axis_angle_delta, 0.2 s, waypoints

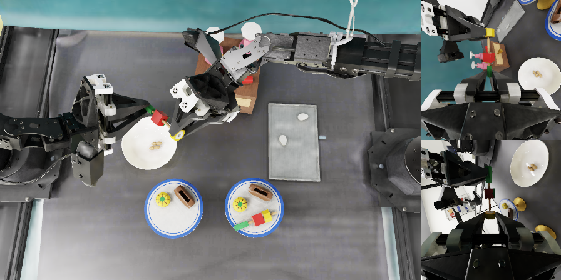R 12 65 233, -51 68 -53, 20 -50 -84, 24. L 63 139 213, 41 -80 -44, -51 20 -84, 10. Camera -173 1 787, 29 1 -96, 3 -100 -1

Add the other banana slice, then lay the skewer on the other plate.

right position: 0.1 0.2 -0.1; rotation: 0.68 -0.59 -0.43 0.6; gripper: 2.2
left position: 0.0 0.0 0.0; gripper: 0.0
